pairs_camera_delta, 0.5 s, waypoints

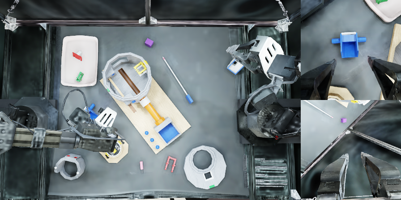R 216 -122 515, -59 -31 74, -67 -33 -67, 24. L -216 77 768, -46 -24 85, 58 -81 8, 61. Camera 846, 2 -10 -99

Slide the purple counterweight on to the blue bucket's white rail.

R: position x=+0 y=+0 z=+0 grip=+1 | L: position x=-3 y=+2 z=+3 rotation rx=+0.3 ry=-1.1 rz=+0.3 grip=+1
